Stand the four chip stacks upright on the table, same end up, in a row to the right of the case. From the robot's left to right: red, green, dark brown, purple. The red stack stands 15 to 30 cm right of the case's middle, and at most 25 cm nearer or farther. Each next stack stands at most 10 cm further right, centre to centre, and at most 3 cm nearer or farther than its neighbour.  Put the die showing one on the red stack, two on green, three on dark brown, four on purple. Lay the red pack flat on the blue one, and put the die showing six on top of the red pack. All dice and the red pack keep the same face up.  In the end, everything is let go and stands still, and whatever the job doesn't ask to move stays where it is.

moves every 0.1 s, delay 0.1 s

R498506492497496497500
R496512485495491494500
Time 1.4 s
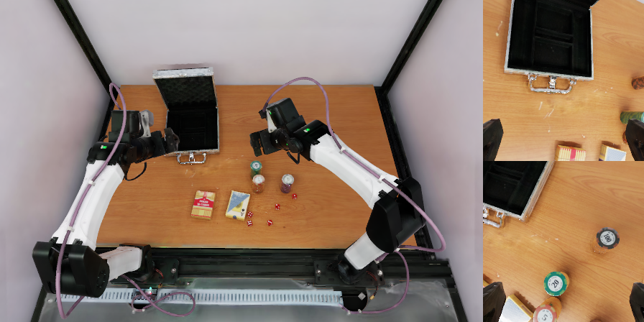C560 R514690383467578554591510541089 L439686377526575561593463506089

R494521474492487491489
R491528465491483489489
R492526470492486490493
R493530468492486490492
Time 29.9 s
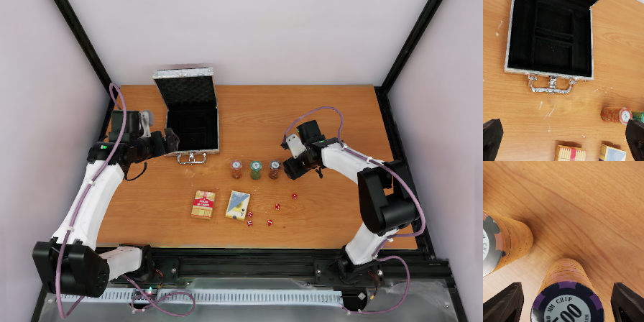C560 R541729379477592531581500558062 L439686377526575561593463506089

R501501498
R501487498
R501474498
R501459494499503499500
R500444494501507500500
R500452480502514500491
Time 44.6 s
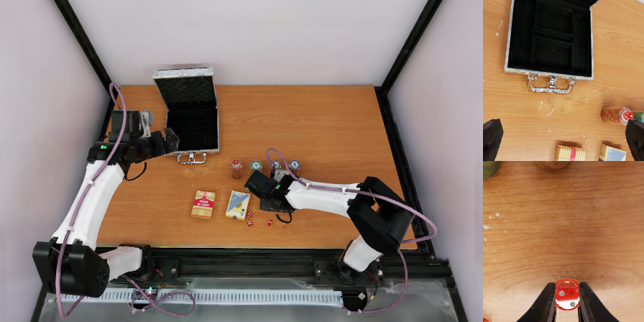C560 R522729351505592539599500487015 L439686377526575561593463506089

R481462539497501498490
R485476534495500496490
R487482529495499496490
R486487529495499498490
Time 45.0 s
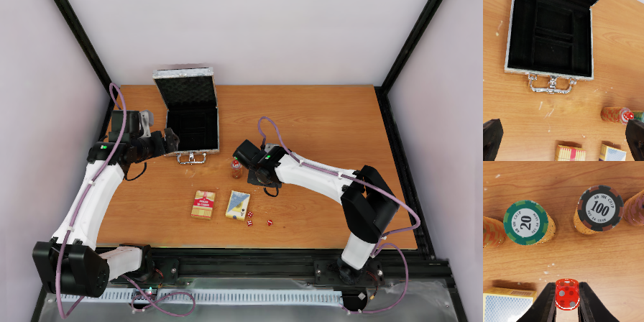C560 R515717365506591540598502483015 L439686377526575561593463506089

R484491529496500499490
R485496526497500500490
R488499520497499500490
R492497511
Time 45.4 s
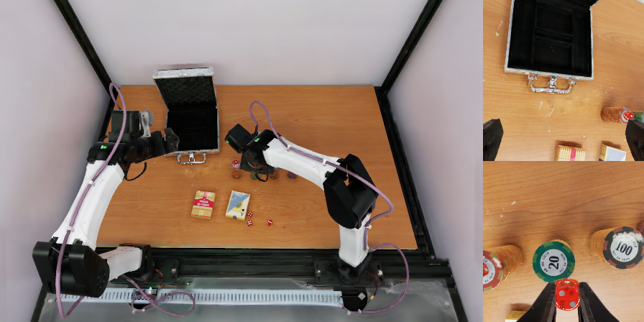C560 R510716375508592539598500480015 L439686377526575561593463506089

R494498507
R495501504
R494504503
R494506503
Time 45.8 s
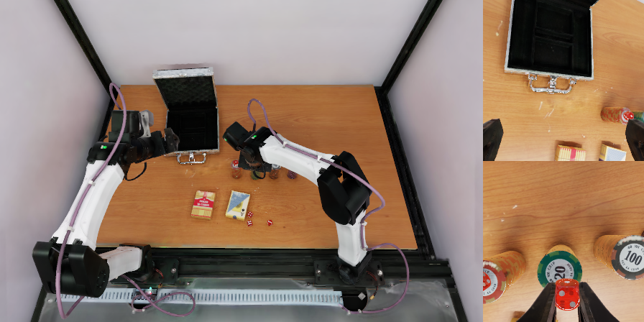C560 R509718377509592537598498480015 L439686377526575561593463506089

R493507504
R494507503500498501490
R494509502
R495509501
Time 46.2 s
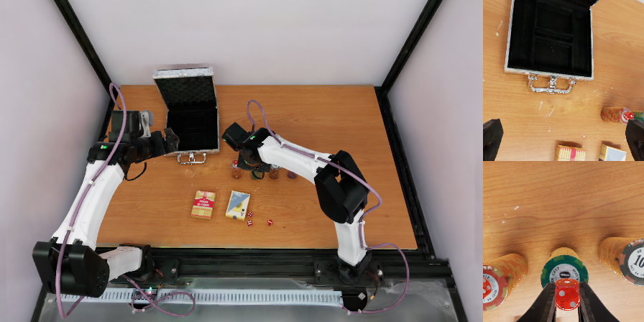C560 R508720378509592538598499480015 L439686377526575561593463506089

R497507501
R498504501
R498502500
R498502500
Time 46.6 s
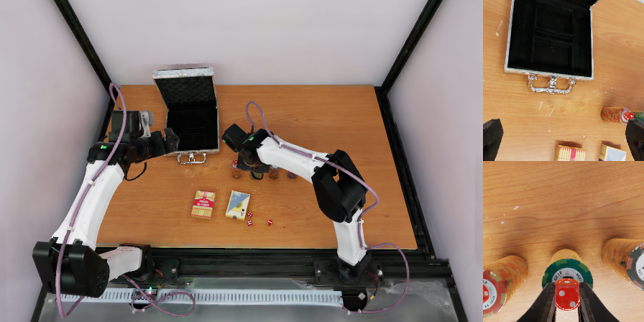C560 R508721378509592538598499480015 L439686377526575561593463506089

R498502499
R498502499
R498502499
R498502499
R499502500
R499502500
R499502499
R498501499
R498502499
R499501499499498500527
R499501499499498500527
R499501499499498500523
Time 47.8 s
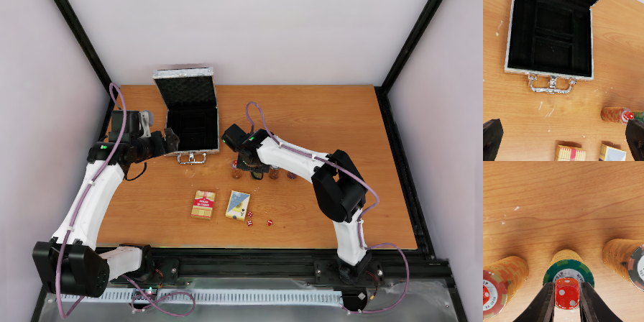C560 R508721378508592538598499480039 L439686377526575561593463506089

hold
hold
hold
hold
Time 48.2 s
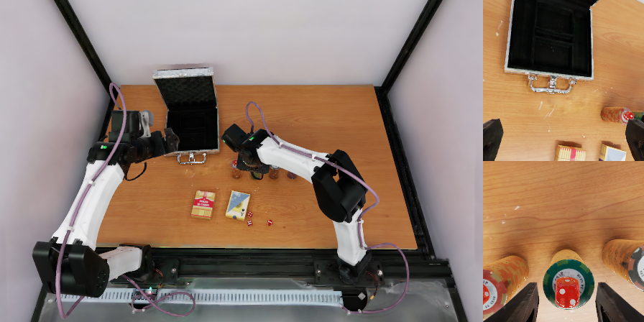C560 R508721378508592538598499481040 L439686377526575561593463506089

R499487500
R499473500
R503462486498495501500
R505452474497491502500
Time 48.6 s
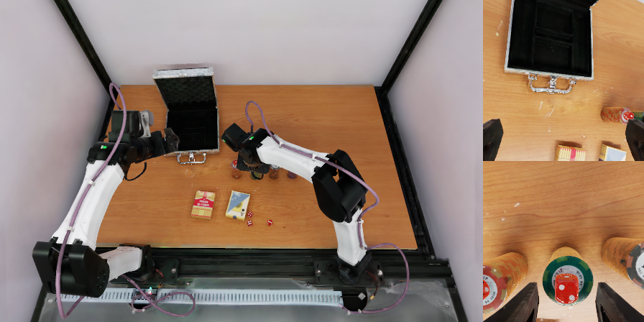C560 R508719377508593536598498483040 L439686377526575561593463506089

R510463459496488501500
R512471451497488502500
R512486446496487501500
R508494458496490500500
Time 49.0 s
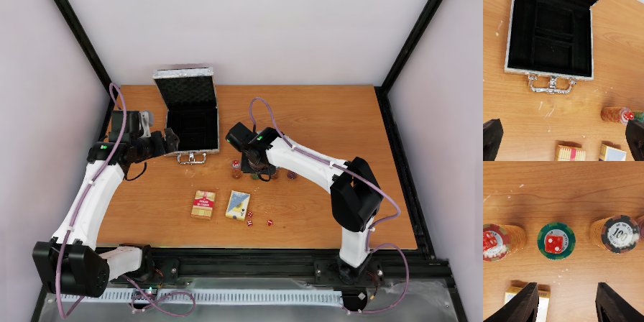C560 R511712365504594533600498494040 L439686377526575561593463506089

R507499463497491501500
R507501463498492502500
R509503456498491502500
R504497466499492504500
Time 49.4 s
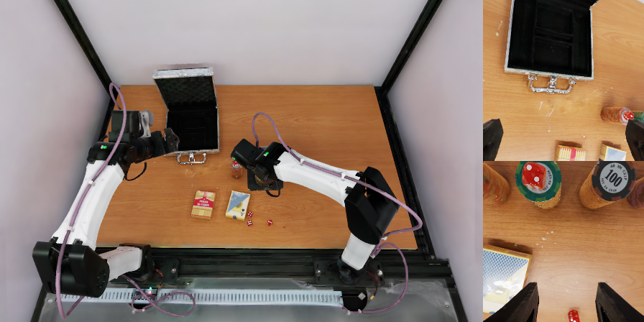C560 R516716353504596528600495503040 L439686377526575561593463506089

R501498469500492505500
R502503469499493505500
R505509461498491504500
R502505469499493504500
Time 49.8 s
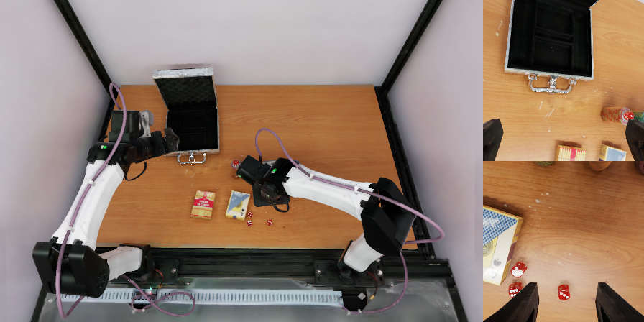C560 R518719342501597525599496511040 L439686377526575561593463506089

R500508473499493505500
R498511478499493505500
R500516477498493504500
R499514479499493504500
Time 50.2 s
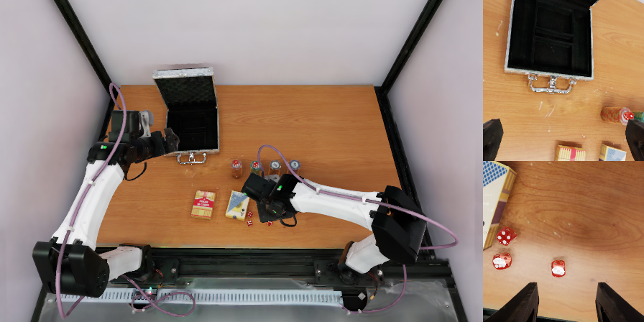C560 R521724333499598522598497519040 L439686377526575561593463506089

R496507486500494505500
R494505494501497505500
R492504501502499504500
R493505503502500504500
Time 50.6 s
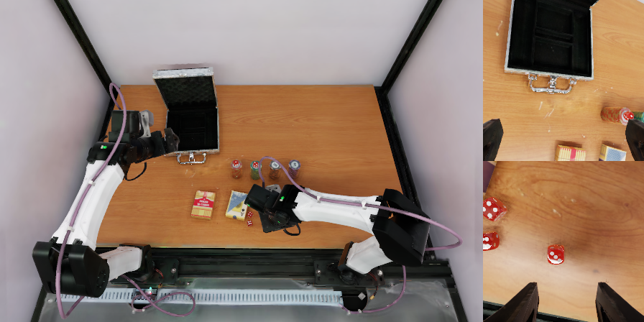C560 R521728330497598521597498523040 L439686377526575561593463506089

R494506503502500503500
R496508503
R497508504
R497508504502500500500
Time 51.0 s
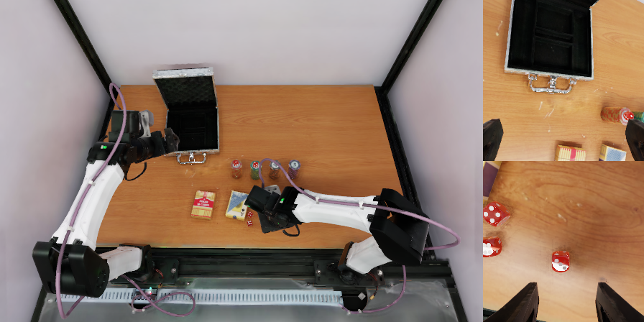C560 R520731330495597522597500523040 L439686377526575561593463506089

R497507504
R497504503
R499501504
R499499503
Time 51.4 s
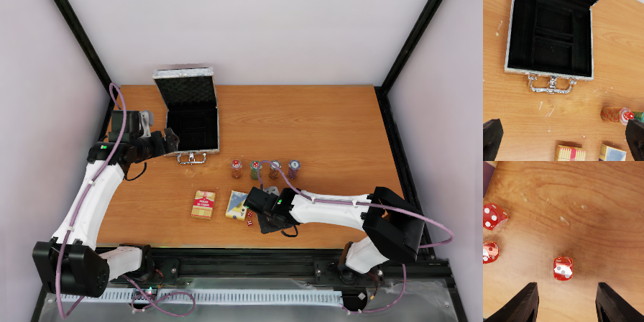C560 R519733331495597522597500523040 L439686377526575561593463506089

R500499503
R501499502
R501499502
R501499502
R501498502
R501498502
R501498502
R501498502
R501498502
R501498502
R499506505
R496514507501499500500
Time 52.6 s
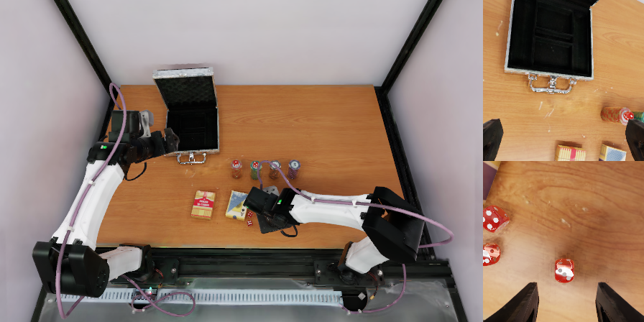C560 R519733331495597523597500523040 L439686377526575561593463506089

R495519506
R495521504
R495513504501499501467
R495506504501500502467
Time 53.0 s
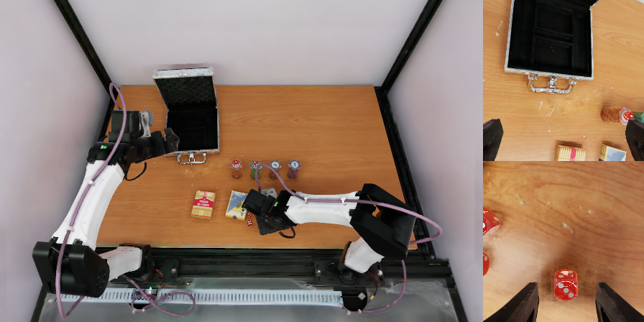C560 R519739331496597522597498524029 L439686377526575561593463506089

R496501503501500502479
R498501502501500501494
R499501501500500500494
R500501501500500500494
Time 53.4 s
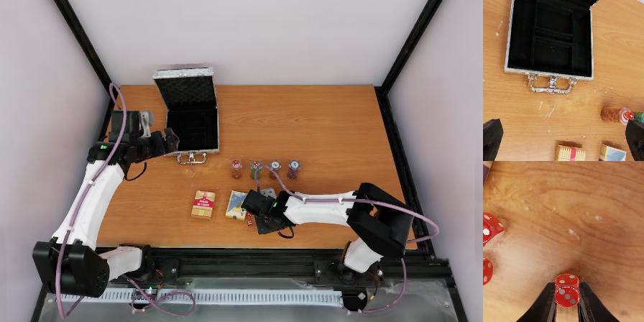C560 R518739332495597523597499524015 L439686377526575561593463506089

R500489502
R500477502
R502463515500505500490
R502450530501510502490
R504447547502514503490
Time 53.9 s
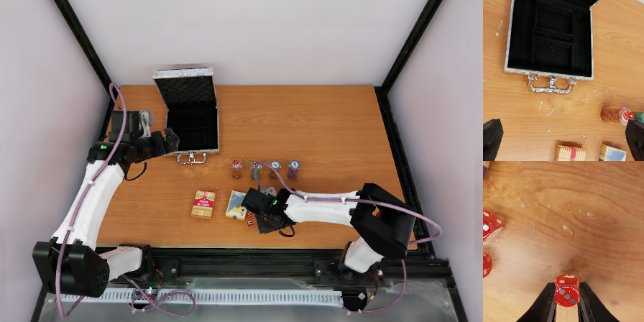C560 R518733335496597523598499521015 L439686377526575561593463506089

R510451553501514501490
R513462548499512499490
R513471543498510498490
R511480536497508497490
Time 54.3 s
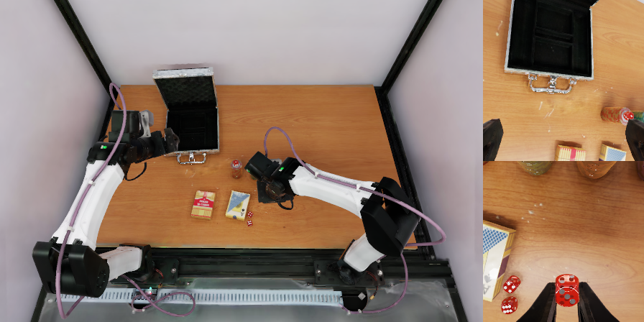C560 R520719353497596527600502504015 L439686377526575561593463506089

R510483535497507498490
R509482538497508499490
R508482540498509500490
R507489540498510500490
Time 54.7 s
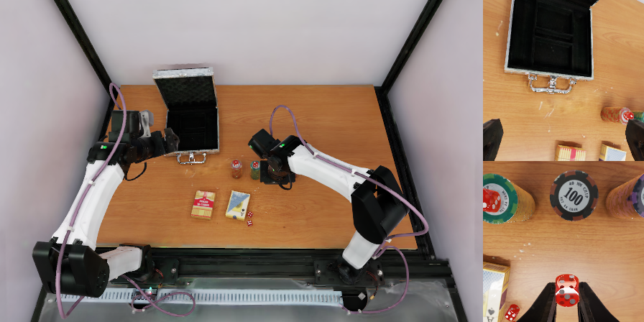C560 R523715365502597525600499494015 L439686377526575561593463506089

R506496535498510501490
R505501529498509501490
R505502524498509501490
R501498516499506502490
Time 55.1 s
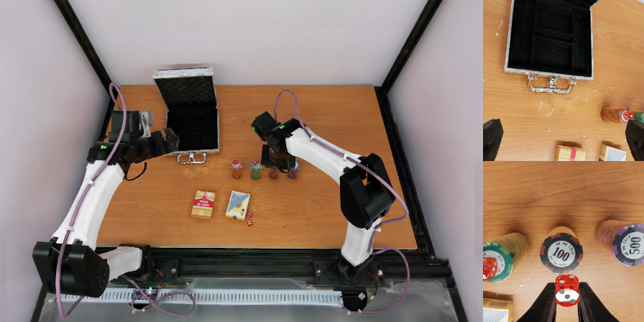C560 R525716375505597524599498486015 L439686377526575561593463506089

R498500511500504502490
R496503506500503502490
R495506505501503502490
R495508504500502502490
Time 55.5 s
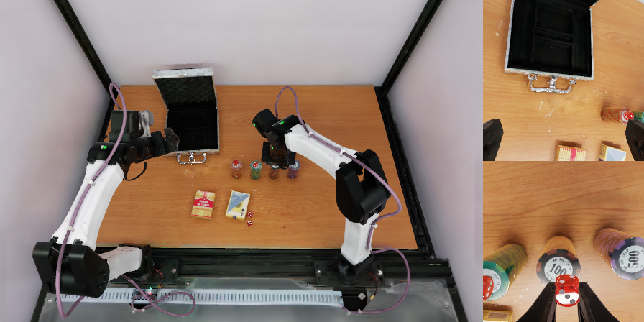C560 R526717377506597523599497484015 L439686377526575561593463506089

R495509505501502502490
R496511504
R496513502
R497512502
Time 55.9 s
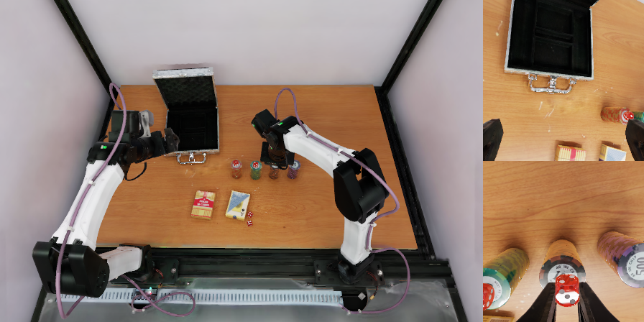C560 R525719378506597523599498484015 L439686377526575561593463506089

R497508502
R498505502
R498503502
R499503501
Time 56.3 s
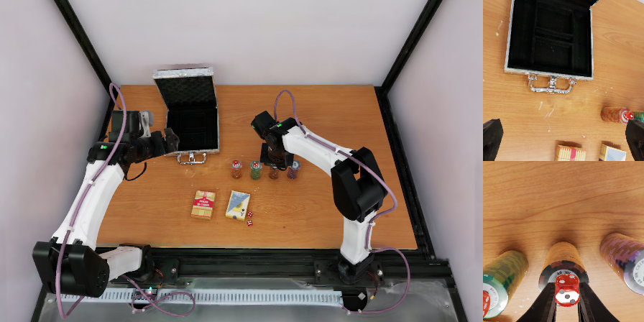C560 R525721378506597524599498484015 L439686377526575561593463506089

R499503501
R499503501
R499503501
R499503501
R499503501
R499503500
R499502500
hold
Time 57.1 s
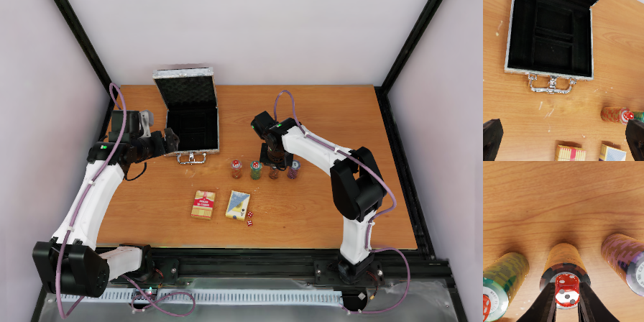C560 R525721379506597524598499482015 L439686377526575561593463506089

hold
hold
R499501499499500501527
R499501499499500501526
R499500499499500501523
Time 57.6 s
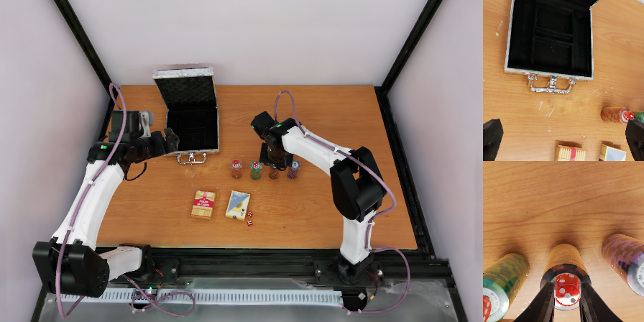C560 R525721379505597524598499482039 L439686377526575561593463506089

hold
hold
hold
hold
R499488499 L506508492498503504500
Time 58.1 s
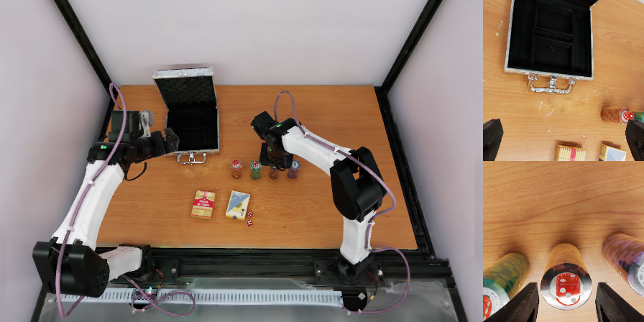C560 R525721379505597523598499482040 L439686377526575561593463506089

R499476499 L512515484495505509500
R506465499500503500500 L517525475493507512500
R511456499501506500500 L519533467492507514500
R517455497501508500500 L514535464492505514500
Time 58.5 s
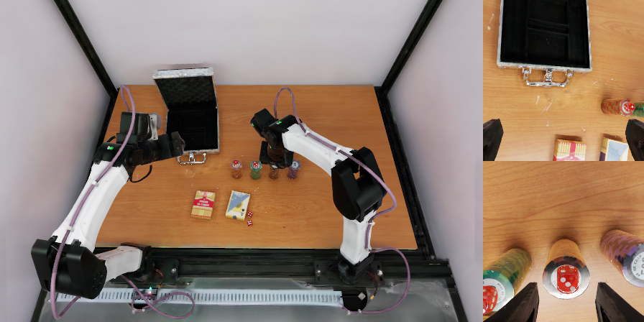C560 R525717379505597522598499481040 L445691372526579556595469500089

R531460493501511500513 L512533465493504514500
R540462491503513500513 L511532467494503513500
R546465489503514501509 L511534468494502513500
R536474489503510500500 L504527475495500510500
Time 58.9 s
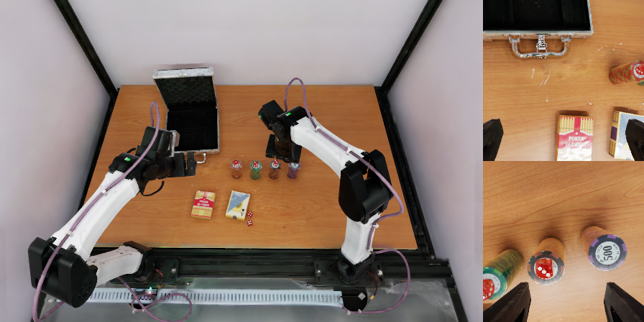C560 R533709378507597522595500469053 L452701362521585549598480492089

R537482488501509499510 L504526477496499510500
R538487488501509498510 L504527477496499510500
R545487487501511498507 L508533472495500512500
R537485490502509499500 L506526478496500510500
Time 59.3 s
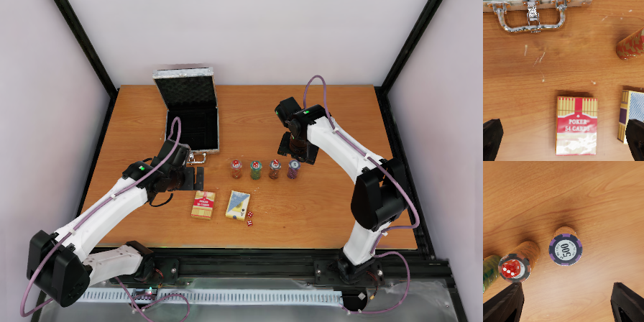C560 R542707375509598520592500462062 L456707356517588545599487489089

R537484490503509499510 L503530482496499511500
R538486489502509499509 L501535484496499512500
R545489486501510499506 L504543480495501514500
R536489490501508499500 L503533485496501511500
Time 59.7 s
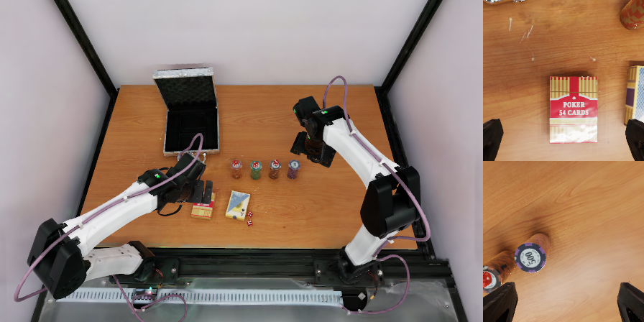C560 R555705373511597519587500450072 L460717348509592538599497483089

R536489489502508499510 L500527496499498506500
R534490488501506498510 L497522504501496502500
R537492486501507498507 L497524506501496501500
R534490489501506498500 L497522505500496501500
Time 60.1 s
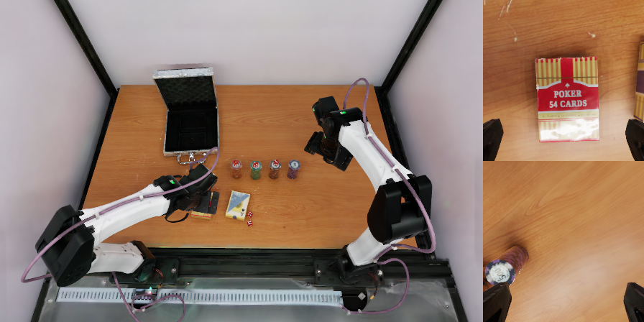C560 R566704371513597518580500440081 L462725345506593535598500482089

R528490490502505499508 L497514505501496501500
R523492491501504499508 L496508504501496500500
R521493491501504499505 L495505503501497501500
R518493492501503499500 L493505501500497502500
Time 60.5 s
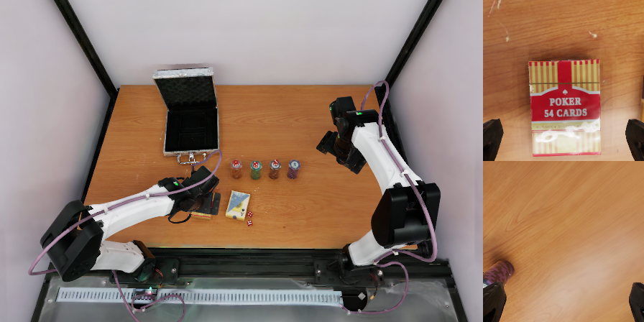C560 R574703369515597517575500434089 L463727347507593536598499482089

R514493492501502499500 L492505500500497502500
R512493493501501499500 L492506500500497502500
R511493493501502499500 L492506500500497502500
R511493493 L492505499500497503500
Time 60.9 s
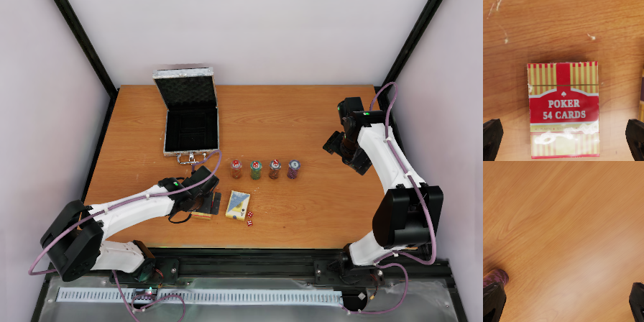C560 R578703369516597517572500430089 L463727347508593537598499482089

R511493492500502499500 L492505499500497503500
R509493493 L492505500499497503500
R506493494 L492505500499497503500
R503493495 L492505499500497503500
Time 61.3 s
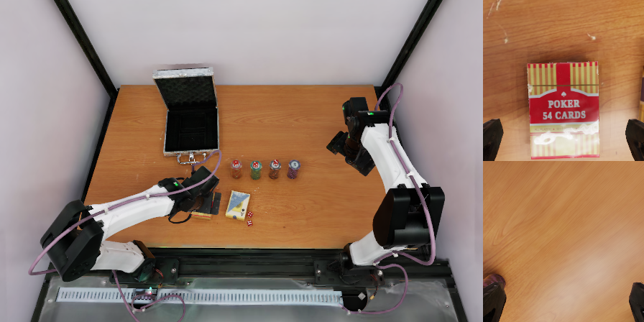C560 R580703368516597516570500428089 L463728347507593537598499482089

R502493495 L492504500500497503500
R503493495 L492504500500497503500
R503493496 L492504500500498503500
R502494496 L492504500500498503500
R502494497 L492504500500498503500
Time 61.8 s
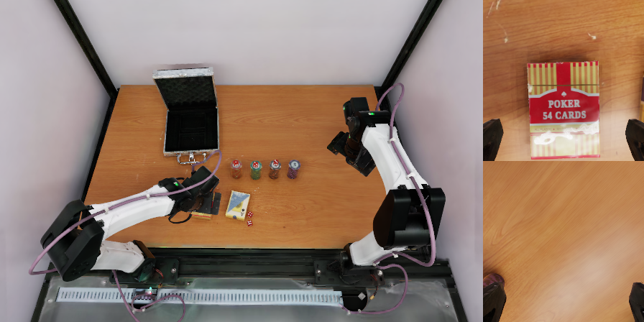C560 R580702368516597515570500428089 L463728347507593537598499483089

R502494497 L492504500500498503500
R502494497 L492504500500498503500
R502494497 L492504500500498503500
R502494498 L493503500500498502500
R502494498 L495502500
R502494498 L497501499
R502494498
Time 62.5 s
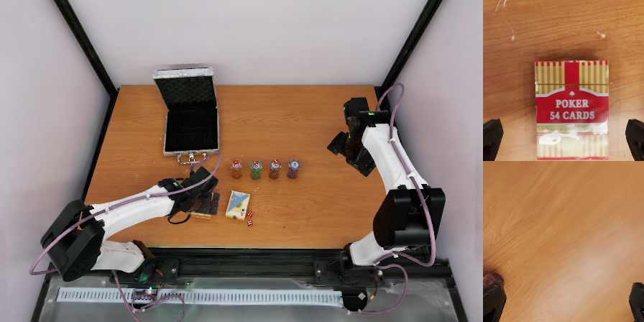C560 R580702368516597515570500428089 L461728347505593537599501484089

R502494498
R502495498
R502496499
R502497499
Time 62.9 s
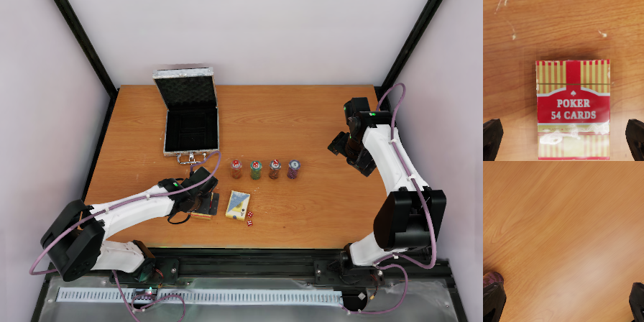C560 R580701367516597516570500429089 L461729347505593537599501484089

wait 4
L504506502
L507513503
L509519504
L509522505
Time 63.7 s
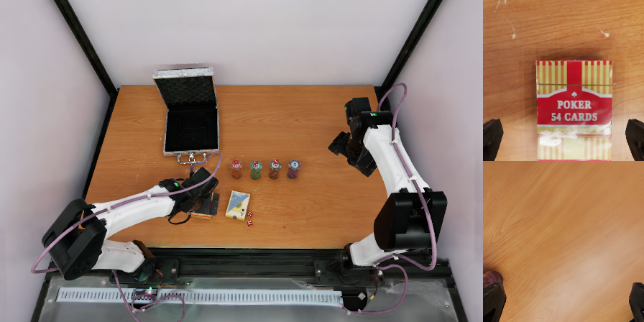C560 R580701367516597516571500429089 L461731347503593536599502485089

L509518506
L509514507
L509508507502500498465
L507504505502501498465
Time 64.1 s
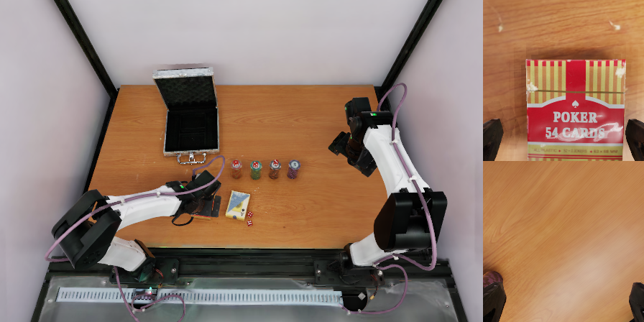C560 R581701367517597516571500429089 L462736347503594535599502486083

L506502504501501499477
L505501503501501499490
L505501503501501499490
L505501503501501499490
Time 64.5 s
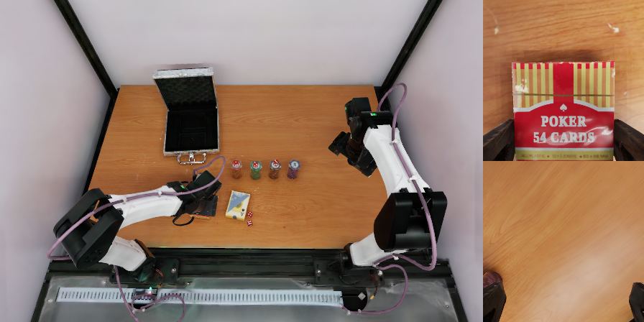C560 R581701367517597516571500429089 L462737348503593536599502486065

L506490503
L506478503
L521466502501503499490
L537456501502504499490
L550458501503505498490
L551468498502505499490
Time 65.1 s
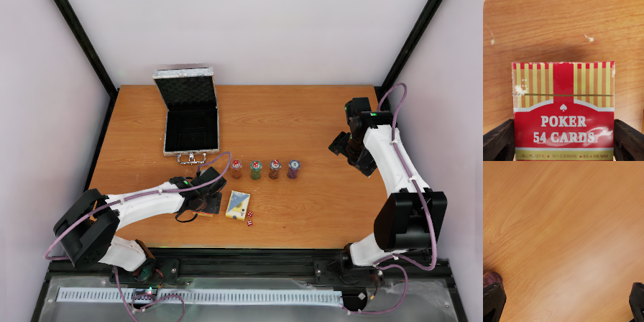C560 R581701367517597516571500429089 L471727349507592537598500481065

L541483496500503502490
L536495495500502504490
L535498497501502502490
L534500499502502501490
